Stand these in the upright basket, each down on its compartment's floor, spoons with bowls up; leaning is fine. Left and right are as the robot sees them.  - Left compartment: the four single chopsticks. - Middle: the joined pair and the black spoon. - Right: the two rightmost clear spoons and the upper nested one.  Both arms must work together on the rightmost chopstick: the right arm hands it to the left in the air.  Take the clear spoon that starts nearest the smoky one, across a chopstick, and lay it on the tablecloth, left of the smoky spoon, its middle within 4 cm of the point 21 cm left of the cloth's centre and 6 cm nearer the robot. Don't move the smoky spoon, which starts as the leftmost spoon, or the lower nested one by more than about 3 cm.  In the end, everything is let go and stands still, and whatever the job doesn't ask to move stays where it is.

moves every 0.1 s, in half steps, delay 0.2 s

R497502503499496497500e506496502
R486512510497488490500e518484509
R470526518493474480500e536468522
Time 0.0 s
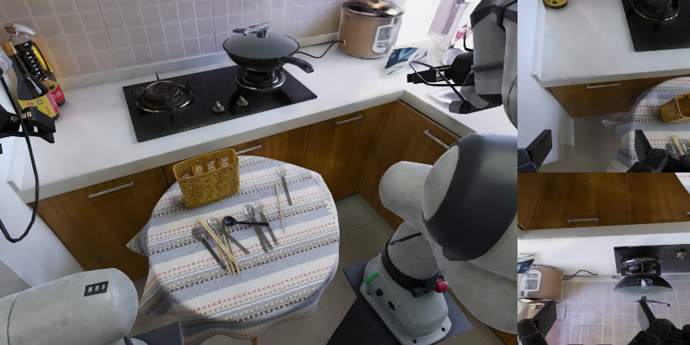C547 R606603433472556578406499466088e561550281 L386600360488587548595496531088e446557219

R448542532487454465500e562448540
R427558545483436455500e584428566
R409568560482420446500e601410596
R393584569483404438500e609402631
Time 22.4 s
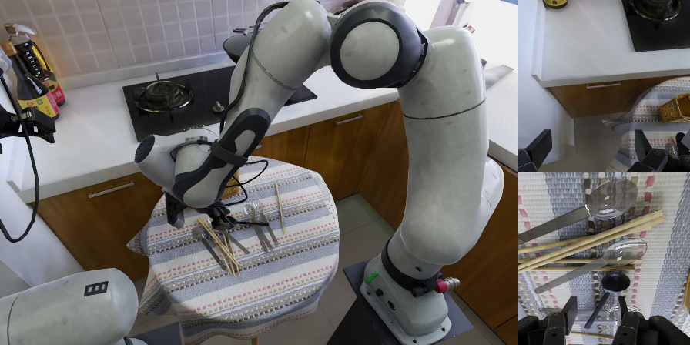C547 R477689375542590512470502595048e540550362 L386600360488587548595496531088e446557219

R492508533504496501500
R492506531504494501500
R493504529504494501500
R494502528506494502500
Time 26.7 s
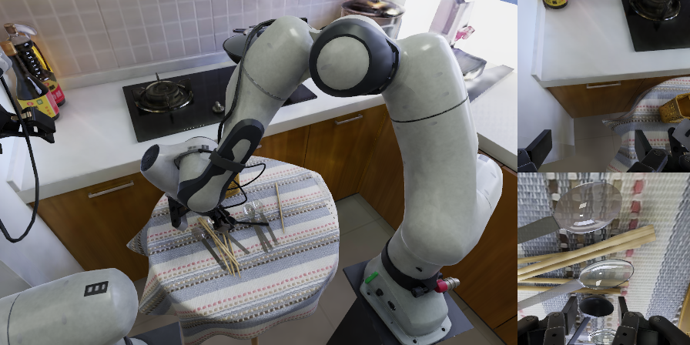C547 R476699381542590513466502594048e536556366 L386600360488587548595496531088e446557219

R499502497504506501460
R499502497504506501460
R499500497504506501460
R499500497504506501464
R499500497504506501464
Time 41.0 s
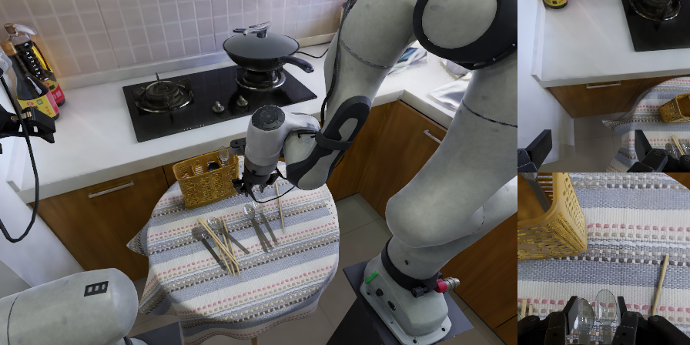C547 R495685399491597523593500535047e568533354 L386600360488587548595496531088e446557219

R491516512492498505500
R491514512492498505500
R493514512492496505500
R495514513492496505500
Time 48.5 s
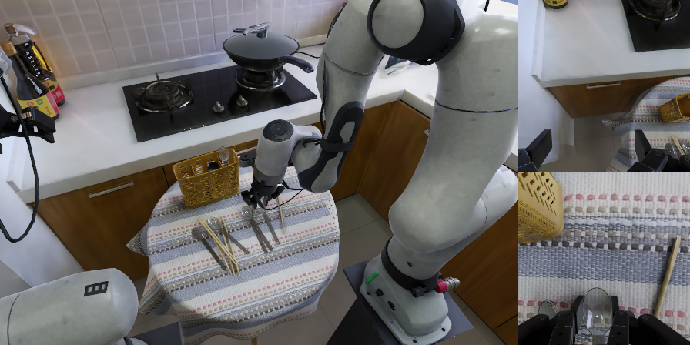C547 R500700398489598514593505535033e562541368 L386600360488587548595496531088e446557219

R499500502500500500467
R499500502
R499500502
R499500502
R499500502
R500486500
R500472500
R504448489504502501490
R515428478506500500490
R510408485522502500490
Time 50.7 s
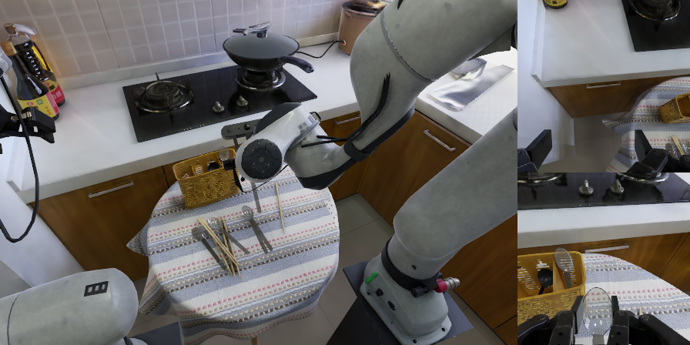C547 R490651405491567574598491520033e578528326 L386600360488587548595496531088e446557219

R445392516549506506490
R444396517547506505490
R442400517547508505490
R437418530545508506490
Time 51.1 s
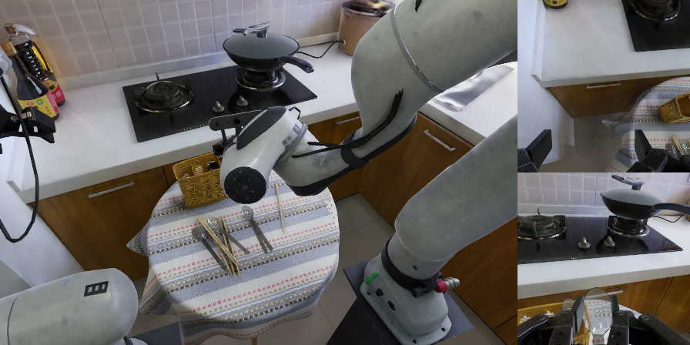C547 R485632409494543590599489512033e578528321 L386600360488587548595496531088e446557219

R429440540543508505490
R433486547527506502490
R439526548513504500490
R449548545503504499490
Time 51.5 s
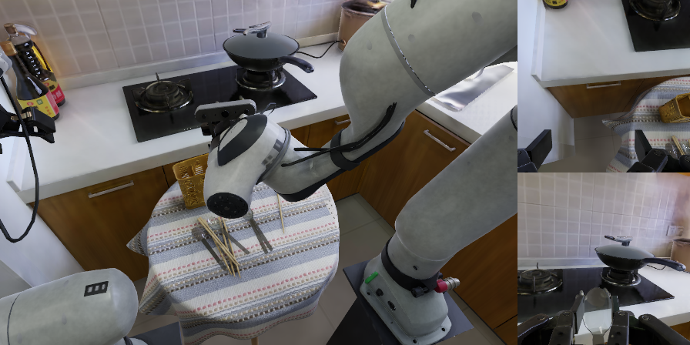C547 R480613413496513599599490505033e575529324 L386600360488587548595496531088e446557219

R460548538
R466542532496504499490
R472534524
R475530521
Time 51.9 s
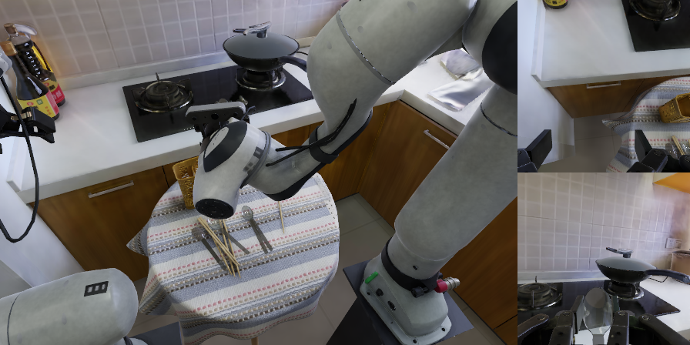C547 R475614418498506600600491503033e567530334 L386600360488587548595496531088e446557219

R477532521496502499490
R478532524
R477536526496502499490
R479538522
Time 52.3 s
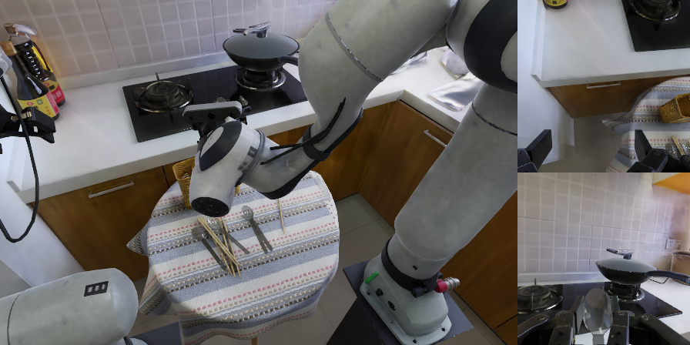C547 R474615420498505600600491502033e564531337 L386600360488587548595496531088e446557219

R480538518494502498490
R482536513494502498490
R483532511494500498490
R484532509493500497490
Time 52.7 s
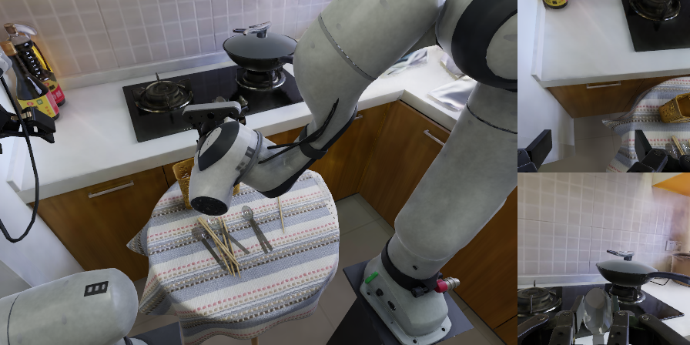C547 R473615422499504600600491502033e563532339 L386600360488587548595496531088e446557219

R484530509493500497490
R484530509493502497490
R484530509493502497490
R484530509493502497490
R486532508493502497490
R486532508493502497490
R488530508493502495490
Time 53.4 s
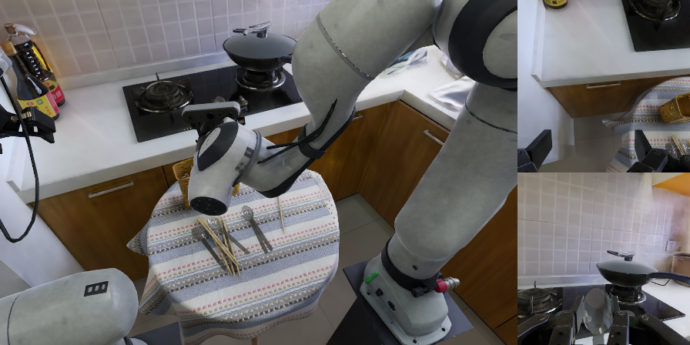C547 R473615422499503600600492502033e563532340 L386600360488587548595496531088e446557219

R491526507495500496490
R491524507495500496490
R491522507
R492522505
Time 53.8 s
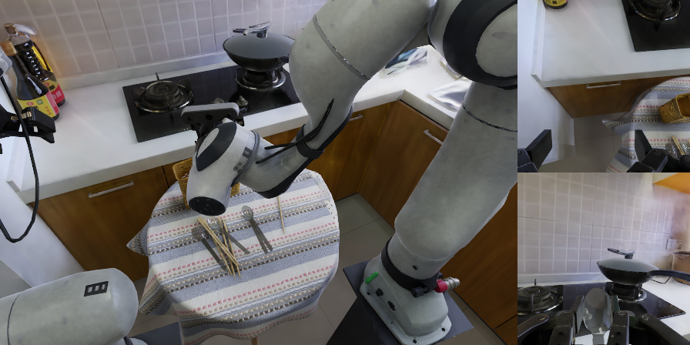C547 R472617422499504600600492502033e562532341 L386600360488587548595496531088e446557219

R492522505
R492522505
R492522505
R492522505
R492518505
R493514506
R494506504
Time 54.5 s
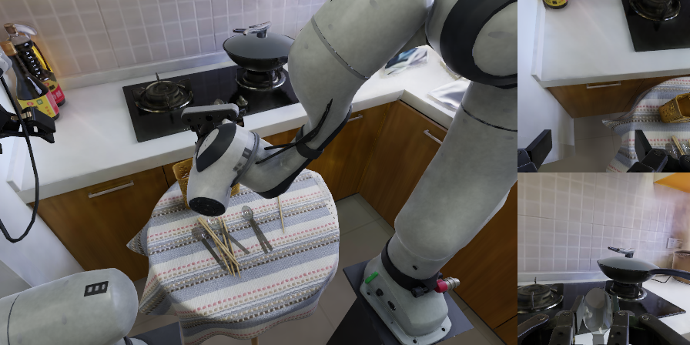C547 R472618423499505600600491502033e561532342 L386600360488587548595496531088e446557219

R495502502
R497498501
hold
hold
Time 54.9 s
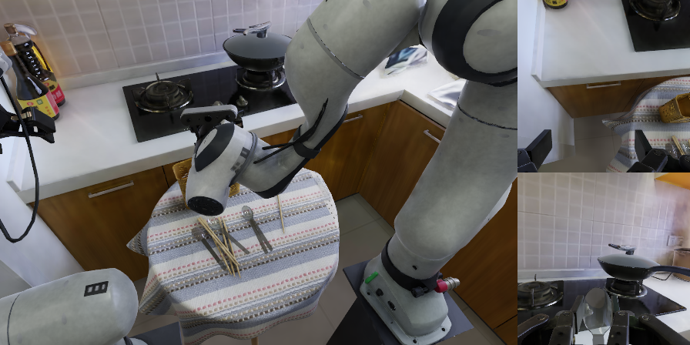C547 R471620423499506600600491502033e560533344 L386600360488587548595496531088e446557219

hold
R498524499
R498550499
R500578500
R500598500496502499490
R499586497
R495586496
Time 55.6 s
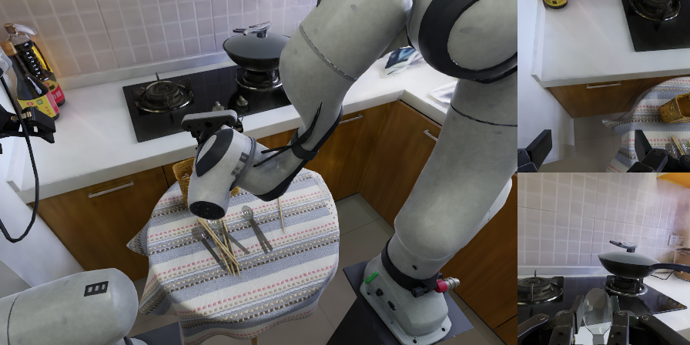C547 R471625424499506600599489502033e557535347 L386600360488587548595496531088e446557219

R493584495497500503490
R493572495
R496570494497500501490
R496560494
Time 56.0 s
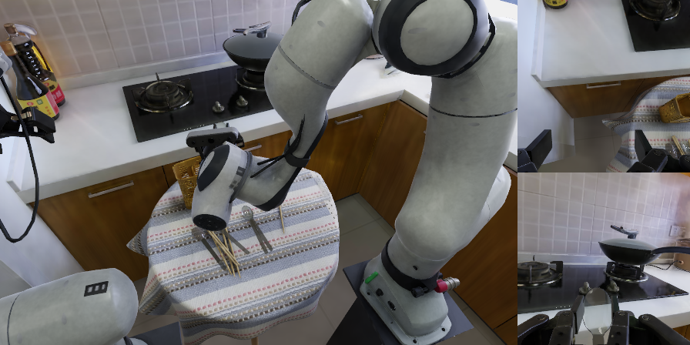C547 R472639424499509600599488502033e551540355 L386600360488587548595496531088e446557219

R496552494499502502490
R496544494
R496536492
R497528490
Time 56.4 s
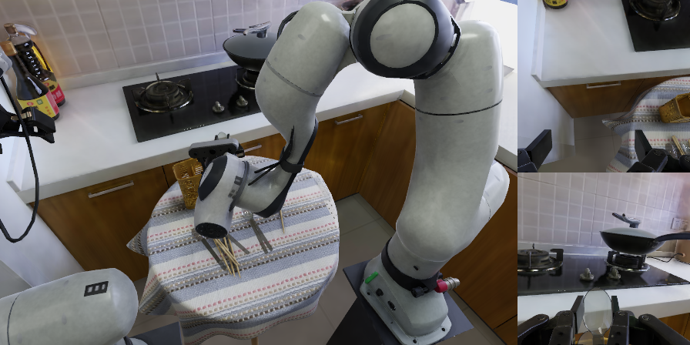C547 R472649425499511599599487502033e546545360 L386600360488587548595496531088e446557219

R498522489
R499512491
R499510491
R499510491
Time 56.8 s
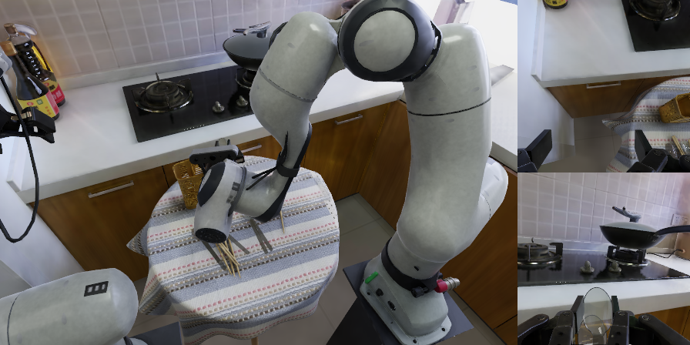C547 R471654424500512599599487502033e543548363 L386600360488587548595496531088e446557219

R500514489
R500514489
R500510489
R499504491
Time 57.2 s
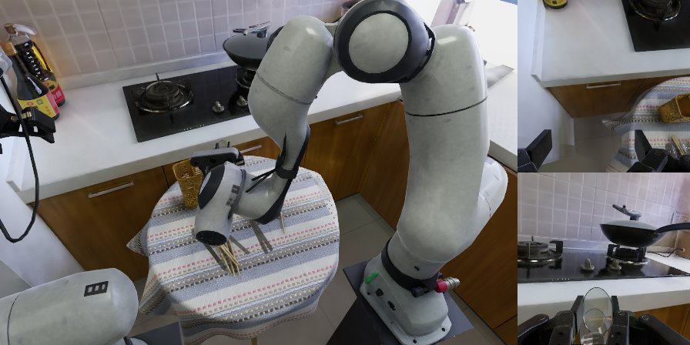C547 R471656424500512599599487502033e542549363 L386600360488587548595496531088e446557219

R498500493
R498496493
R500496494501498503514
R500498494501498503510
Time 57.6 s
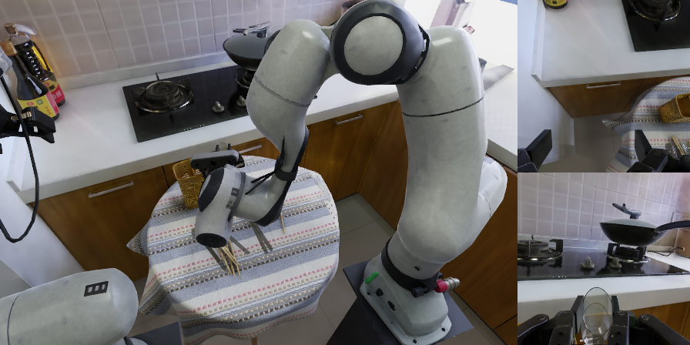C547 R471657424500512599599487501033e541550364 L386600360488587548595496531088e446557219

R501498496501498503510
R501498496
R502498494
R502498494
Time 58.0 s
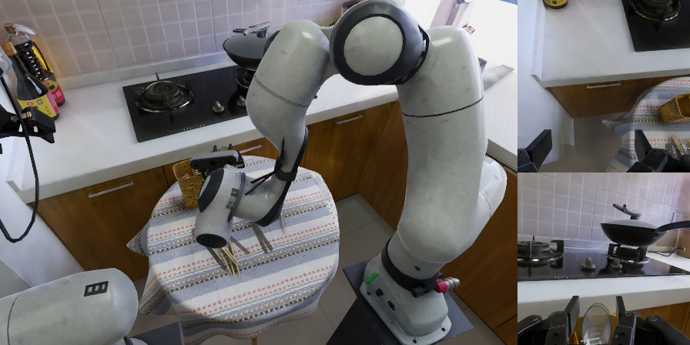C547 R471657423500511599599487502043e541550364 L386600360488587548595496531088e446557219

R502498494
R502498494
R502498494
R502498494
R504498495
R503498497
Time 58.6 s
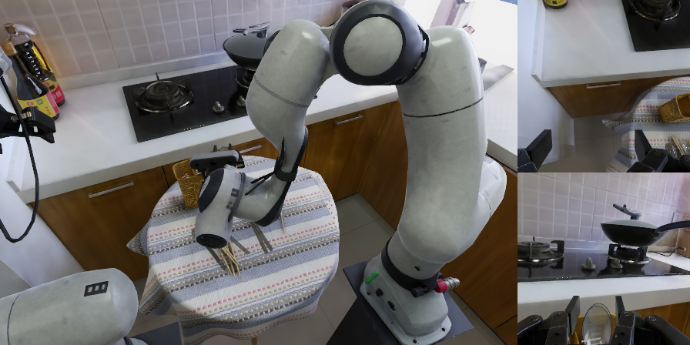C547 R471657423499511599599488502043e540550364 L386600360488587548595496531088e446557219

R505498498
R505498498
R505498498
R505498498
R507498498
R507498498
R506498500
R504498500
R504498500
R505498498
R505498498
R505498498
R505484481
R504470465
R516460440492500499500
R532452420483502500500
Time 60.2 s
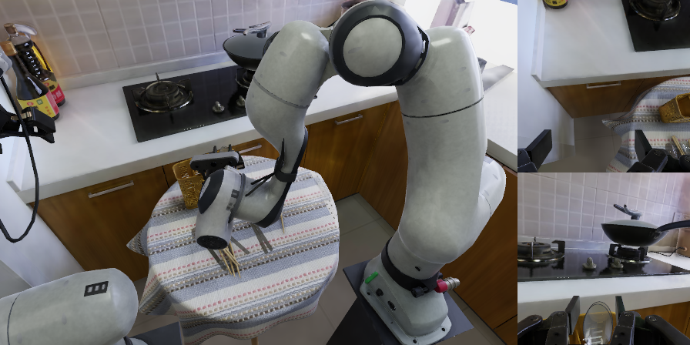C547 R471657422499511599599488503043e541550362 L386600360488587548595496531088e446557219

R536456426482504497500
R553472434471502498500
R569494447461502496500
R581516456453502495500
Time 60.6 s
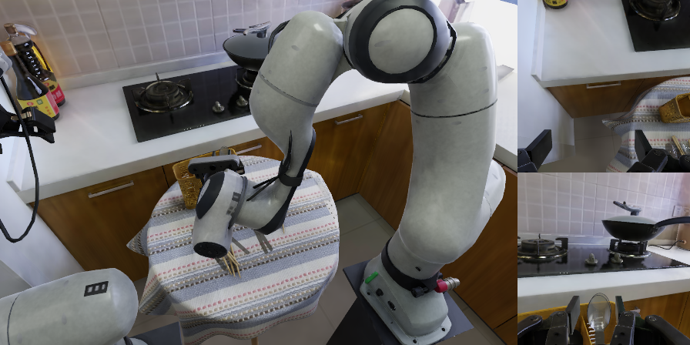C547 R472653412498518598599491503043e545545357 L386600360488587548595496531088e446557219

R585520461451502494500
R584524465451502494500
R578526468451502494500
R573528472450500496483
